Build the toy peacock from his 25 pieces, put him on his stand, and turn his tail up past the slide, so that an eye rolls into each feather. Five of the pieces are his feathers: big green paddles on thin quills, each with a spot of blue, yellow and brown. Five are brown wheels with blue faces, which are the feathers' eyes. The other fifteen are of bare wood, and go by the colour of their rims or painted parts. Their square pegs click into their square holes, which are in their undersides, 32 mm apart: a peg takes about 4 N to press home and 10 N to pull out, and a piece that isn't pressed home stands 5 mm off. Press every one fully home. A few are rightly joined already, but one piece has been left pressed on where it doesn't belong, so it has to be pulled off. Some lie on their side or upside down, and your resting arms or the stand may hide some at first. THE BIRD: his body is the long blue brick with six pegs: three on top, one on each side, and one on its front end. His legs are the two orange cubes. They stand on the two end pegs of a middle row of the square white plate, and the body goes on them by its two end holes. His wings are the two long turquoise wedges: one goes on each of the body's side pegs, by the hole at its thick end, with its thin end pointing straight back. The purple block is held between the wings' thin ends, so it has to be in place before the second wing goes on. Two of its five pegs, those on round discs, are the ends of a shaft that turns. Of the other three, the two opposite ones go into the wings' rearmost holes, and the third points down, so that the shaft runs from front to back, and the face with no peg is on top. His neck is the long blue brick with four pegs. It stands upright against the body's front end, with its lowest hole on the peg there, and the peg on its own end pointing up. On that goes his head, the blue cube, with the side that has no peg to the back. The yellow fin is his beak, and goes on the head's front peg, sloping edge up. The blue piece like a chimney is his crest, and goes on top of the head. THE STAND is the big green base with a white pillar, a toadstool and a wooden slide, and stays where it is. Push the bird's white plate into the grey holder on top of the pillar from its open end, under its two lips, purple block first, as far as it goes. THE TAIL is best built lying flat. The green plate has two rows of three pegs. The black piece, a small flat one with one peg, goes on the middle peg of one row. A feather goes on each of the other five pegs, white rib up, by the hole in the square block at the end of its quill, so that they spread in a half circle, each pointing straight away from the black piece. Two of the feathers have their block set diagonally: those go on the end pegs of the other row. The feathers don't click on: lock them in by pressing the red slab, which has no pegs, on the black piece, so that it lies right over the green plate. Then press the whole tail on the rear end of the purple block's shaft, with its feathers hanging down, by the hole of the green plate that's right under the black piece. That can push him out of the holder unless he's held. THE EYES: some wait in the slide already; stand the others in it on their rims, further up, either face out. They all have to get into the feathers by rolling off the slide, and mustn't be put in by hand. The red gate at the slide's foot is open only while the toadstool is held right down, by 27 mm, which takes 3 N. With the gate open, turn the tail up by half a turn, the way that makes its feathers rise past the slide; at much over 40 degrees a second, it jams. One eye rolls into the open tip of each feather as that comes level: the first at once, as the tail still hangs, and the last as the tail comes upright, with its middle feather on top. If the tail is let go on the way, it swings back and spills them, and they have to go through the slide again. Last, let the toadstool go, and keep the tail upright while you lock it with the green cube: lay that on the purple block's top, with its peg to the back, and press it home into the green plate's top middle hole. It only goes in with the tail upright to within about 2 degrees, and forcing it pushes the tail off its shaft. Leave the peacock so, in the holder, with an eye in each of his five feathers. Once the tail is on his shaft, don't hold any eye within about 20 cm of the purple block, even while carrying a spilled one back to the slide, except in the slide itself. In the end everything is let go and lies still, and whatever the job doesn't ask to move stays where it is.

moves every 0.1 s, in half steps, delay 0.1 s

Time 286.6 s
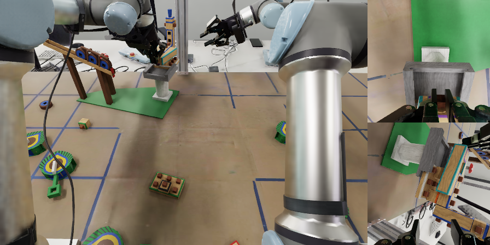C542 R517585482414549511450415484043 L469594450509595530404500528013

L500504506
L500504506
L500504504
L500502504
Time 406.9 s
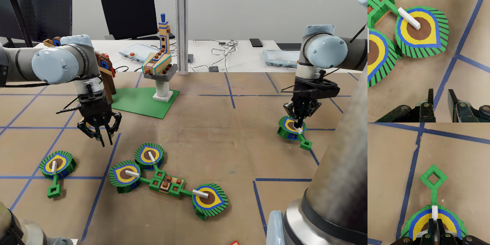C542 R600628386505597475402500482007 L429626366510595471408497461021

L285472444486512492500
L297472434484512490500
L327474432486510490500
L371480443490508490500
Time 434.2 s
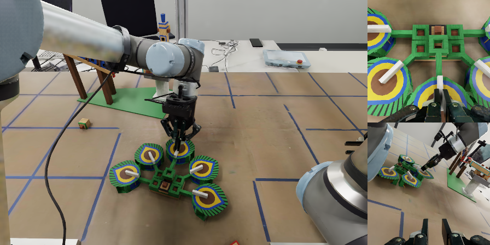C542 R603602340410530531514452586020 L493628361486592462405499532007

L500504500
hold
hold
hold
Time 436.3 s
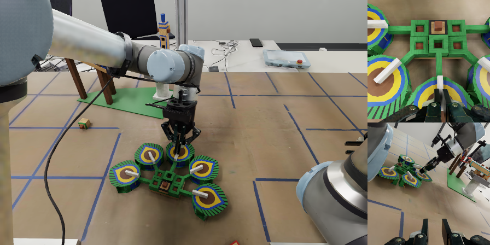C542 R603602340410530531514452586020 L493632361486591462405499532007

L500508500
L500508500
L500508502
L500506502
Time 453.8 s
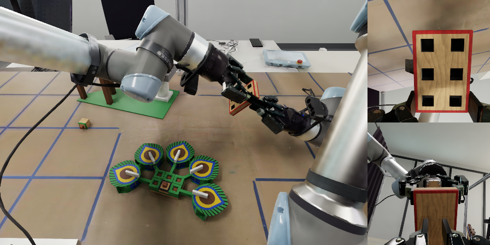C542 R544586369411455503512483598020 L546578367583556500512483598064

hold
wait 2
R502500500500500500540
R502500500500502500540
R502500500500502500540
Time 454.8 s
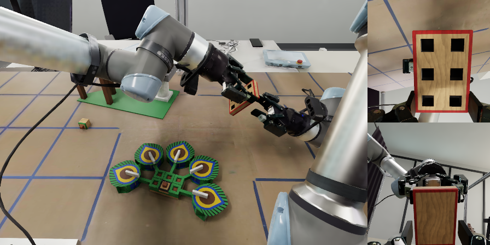C542 R544586369411455503512483598060 L546578367583556500512483598064

R500498500502500500525
R500498500500500500513
hold
hold
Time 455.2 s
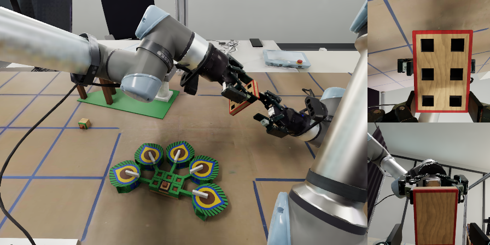C542 R544586369411455503512483598085 L546578367583556500512483598064

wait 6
R494498500
R488496502500500502500
R482494502
R480494502
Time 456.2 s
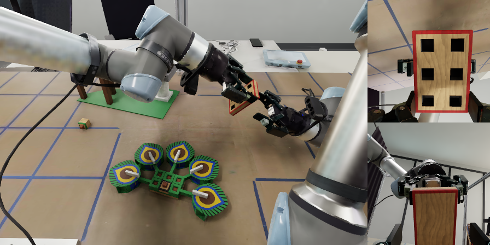C542 R543585369411454503512483598085 L546578367583556500512483598064

R480494502
R482494502
R484494502
R484494502
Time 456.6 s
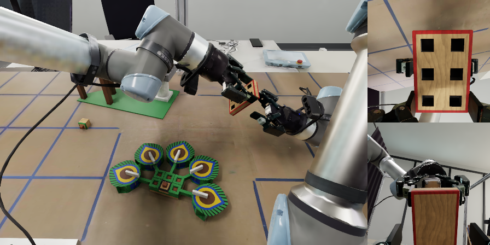C542 R541584369411454503512483598085 L546578367583556500512483598064

R486494502
R486494502
R488496500
R490496500
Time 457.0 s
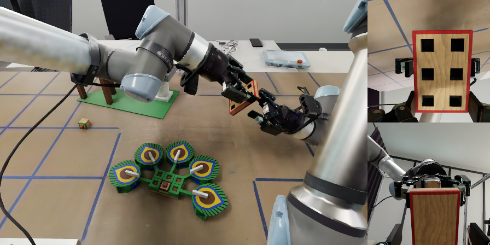C542 R540584369411454503512483598085 L546578367583556500512483598064

R492496500
R492496500
R492496500
R492496500
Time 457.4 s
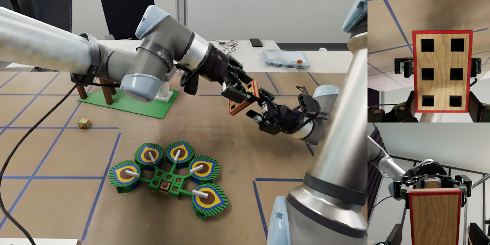C542 R539583369411454503512483598085 L546578367583556500512483598064

R492496500
R492496500
R492496500
R492496500
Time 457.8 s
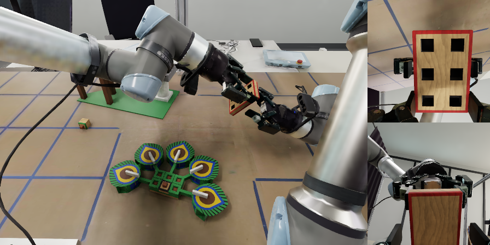C542 R538583369411454503512483598085 L546578367583556500512483598064

R492496500
R492496500
R492496500
R494496500502498500460
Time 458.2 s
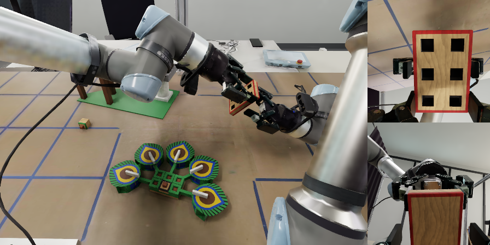C542 R537582369411454503512483598085 L546578367583556500512483598064

R496498500502498500460
R498498500502498500460
hold
R500500498502500500460
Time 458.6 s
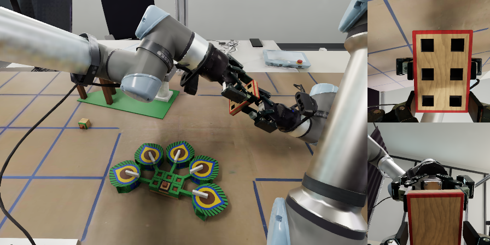C542 R537582370411454502512483598063 L546578367583556500512483598064

R500500500500500500460
R500500498500500500460
R500500498500500500460
hold
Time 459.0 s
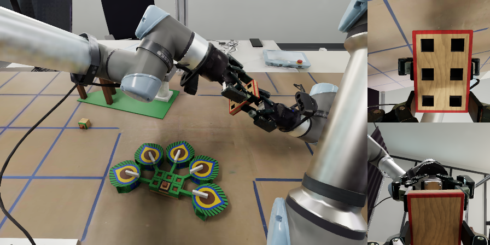C542 R537582369411454502512482598063 L546578367583556499512483598064

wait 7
L500500500500500500514
L500500500500500500514
L500500500500500500514
L500500500500500500514
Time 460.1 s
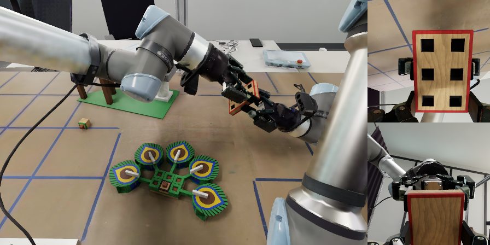C542 R537582369411454502512482598063 L546578367583556499512483598064

L500500500500500500514
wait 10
L492494500
L484488500
L476482500
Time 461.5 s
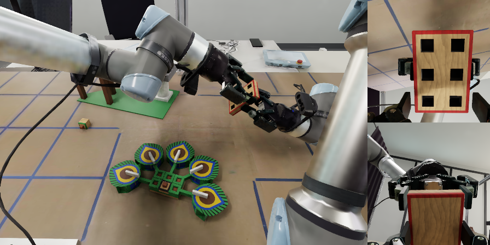C542 R537582369411454502512483598063 L546577367583556499512483598077

L470480500
L466478500
L464478500
L472482500
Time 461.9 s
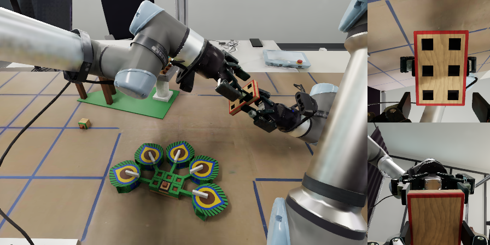C542 R537582369411454502512483598063 L542575367583556499512483598077

L480488500
L490494500
L494498500
hold
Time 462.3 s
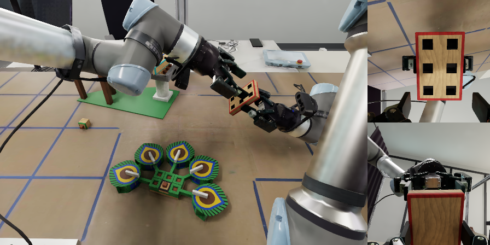C542 R537582369411454502512483598063 L540573367583556499512483598077

hold
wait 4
L500500508498498502500
L496504534494492506500
L491510574484482514500
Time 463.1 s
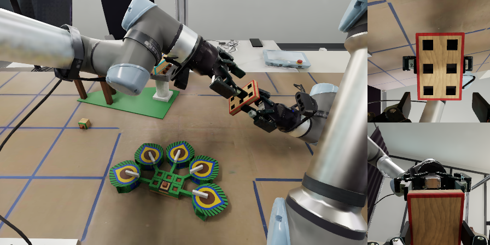C542 R537582369411454502512483598063 L540573368582557500511484598077

L481518624474468522500
L468524670464454532500
L448530709456442538500
L425534737451430547500
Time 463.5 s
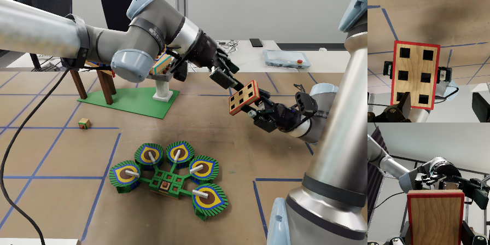C542 R537582369411454502512483598063 L537575383576565504499495600077

L399536751447420551500
L414530695458436540500
L394528695456432544500
L372528691457426546500
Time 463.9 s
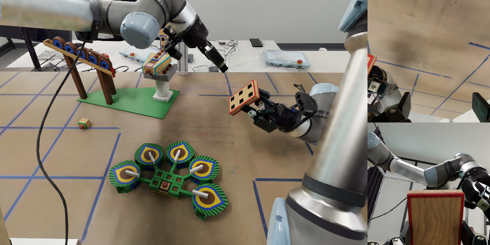C542 R537582369411454502512483598063 L527579410560579510469512594077

L342526700453416553500
L368520655464432542500
L350516646465430546500
L337512634467428546500
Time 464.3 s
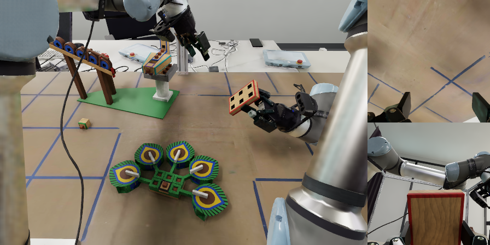C542 R537582369411454502512483598063 L511582432540591510439518577077

L319508626467424550500
L309504614469424552500
L313500596471428550500
L331498576476436544500
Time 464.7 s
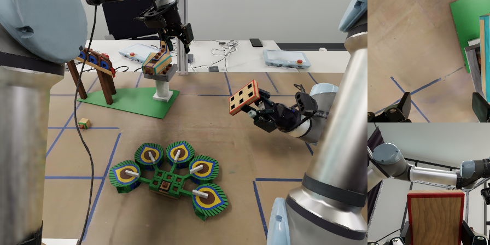C542 R537582369411454502512483598063 L487583448515599505414511549077

L359496556482448538500
L394496537488462528500
L430498523492476518500
L460500512496486510500
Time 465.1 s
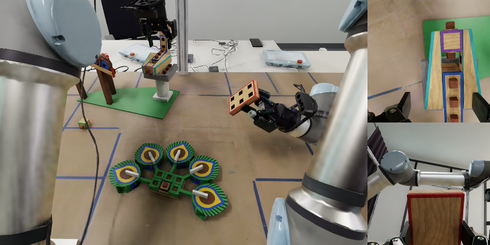C542 R537582369411454502512483598063 L474582453502600501406502533077

L478502506498494506500
L490502504
L496504502
L498504502
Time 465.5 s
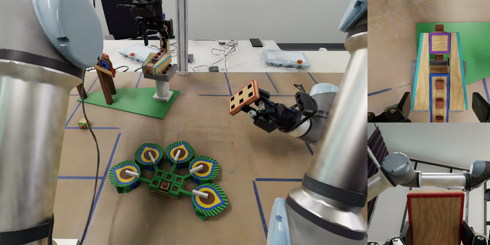C542 R537582369411454502512483598063 L471582454500600500405500531077

hold
hold
hold
hold
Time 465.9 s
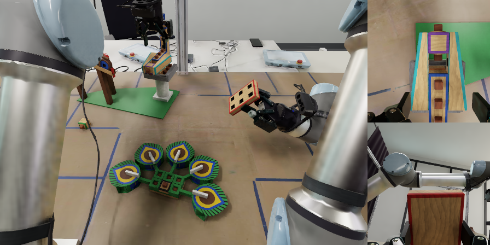C542 R537582369411454502512483598063 L471582454500600500405499531077

L500506498500500498460
L500510498502500498460
L500516496502500498460
L498514496
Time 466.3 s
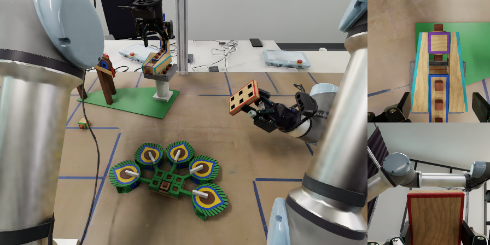C542 R537582369411454502512483598063 L471584454500600500405500531069

L498512496504500500464
L498512496504500500479
L498512498504500500495
L500510498
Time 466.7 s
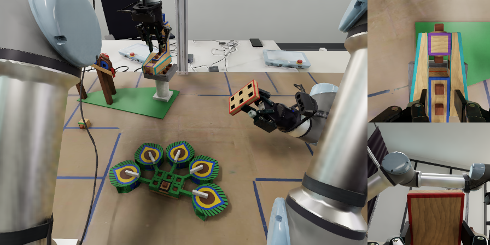C542 R537582369411454502512483598063 L471586454500600501405500531036

L500508498
L500508498
L500506498
L500504498
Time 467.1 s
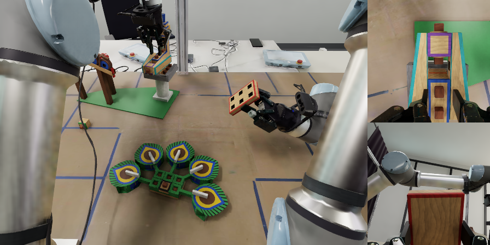C542 R537582369411454502512483598063 L471588453500600502405499531033

L500504498
L500502498
L500502500
L500502500
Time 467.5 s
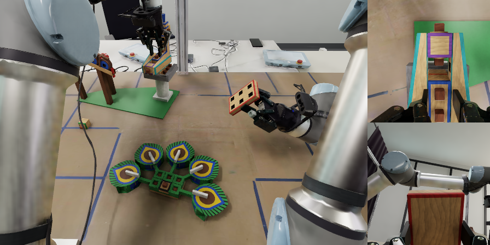C542 R537582369411454502512483598063 L470589453500600502405499531033

L500502500
L500502500
L500502500
L500502500
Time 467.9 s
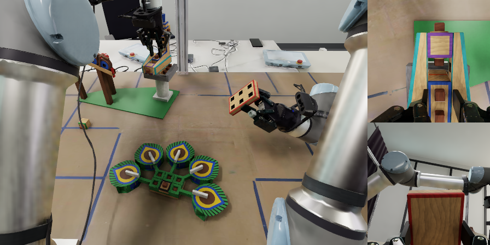C542 R537582369411454502512483598063 L471590453500600502405499531033

L500502500
L500504500
hold
L500502498500500500467
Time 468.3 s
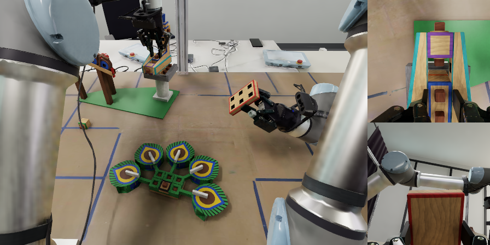C542 R537582369411454502512483598063 L471590453500600502405499531033

L500500498500500500467
L500500498500500500467
L500498500
L500498500500500500475
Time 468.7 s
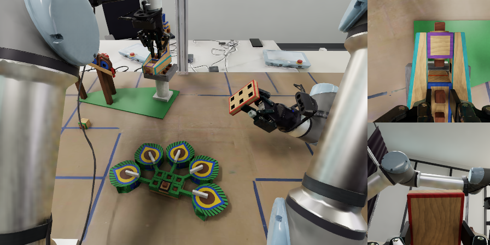C542 R537582369411454502512483598063 L471591453500600502405499531014

L500498500502500500486
L500498500502500500487
L500498500502500500487
hold
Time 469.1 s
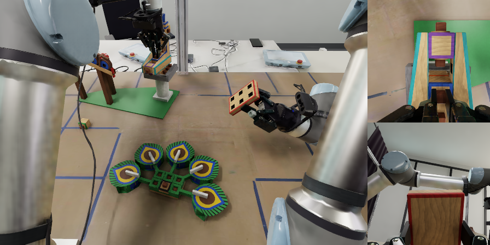C542 R537582369411454502512483598063 L471591453500600502405499531014

hold
hold
hold
hold
